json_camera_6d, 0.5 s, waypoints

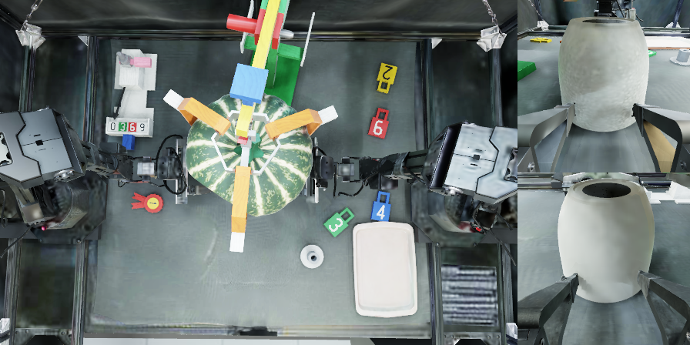R 35 -2 816, -98 1 21, 0 -100 8, 62. L -89 -1 823, 98 2 22, 0 99 -10, 61. Camera 853, 0 -9 -100
{"right": {"position": [0.035, -0.002, 0.816], "rotation": [-0.206, -0.083, -0.975, 0.003, -0.996, 0.084], "gripper": 0.062}, "left": {"position": [-0.089, -0.001, 0.823], "rotation": [0.216, -0.099, -0.971, 0.002, 0.995, -0.101], "gripper": 0.061}}

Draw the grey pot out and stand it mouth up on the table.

{"right": {"position": [0.023, 0.069, 0.816], "rotation": [-0.210, -0.083, -0.974, 0.010, -0.997, 0.082], "gripper": 0.062}, "left": {"position": [-0.103, 0.074, 0.809], "rotation": [0.201, -0.094, -0.975, -0.011, 0.995, -0.098], "gripper": 0.061}}
